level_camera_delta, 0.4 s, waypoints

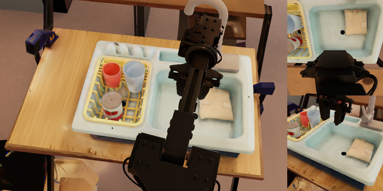R 95 576 420, -8 99 -8, 98 7 -18, 30. Camera 744, 0 82 58, 100 0 0

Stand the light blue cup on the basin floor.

R409521587510478503499
